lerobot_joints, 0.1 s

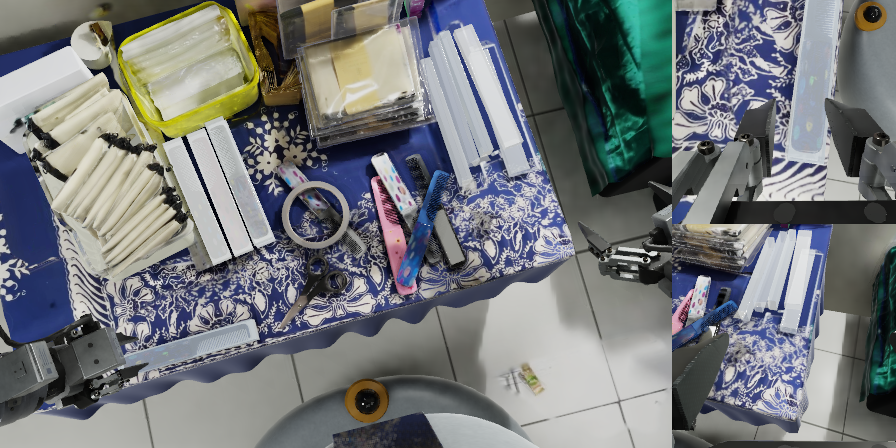R joints -121 70 71 135 26 -30 -33, 290 -333 190, 76 23 -61, 27 -96 -2, 98. L joints 35 0 40 -113 -28 2 36, 265 276 59, 10 -52 -85, -98 -17 0, 35. Camera 157 37 1153, 19 -5 -98, -24 -97 0
{"right_j1.pos": -120.6, "right_j2.pos": 70.5, "right_j3.pos": 71.1, "right_j4.pos": 135.1, "right_j5.pos": 25.7, "right_j6.pos": -29.6, "right_j7.pos": -33.1, "right_grip.pos": 100, "left_j1.pos": 35.1, "left_j2.pos": 0.1, "left_j3.pos": 39.7, "left_j4.pos": -112.9, "left_j5.pos": -27.9, "left_j6.pos": 2.4, "left_j7.pos": 35.5, "left_grip.pos": 35}

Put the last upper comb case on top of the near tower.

{"right_j1.pos": -120.6, "right_j2.pos": 70.5, "right_j3.pos": 71.1, "right_j4.pos": 135.1, "right_j5.pos": 25.7, "right_j6.pos": -29.6, "right_j7.pos": -33.1, "right_grip.pos": 100, "left_j1.pos": 36.4, "left_j2.pos": 1.4, "left_j3.pos": 41.1, "left_j4.pos": -118.1, "left_j5.pos": -34.1, "left_j6.pos": 8.8, "left_j7.pos": 26.0, "left_grip.pos": 36}
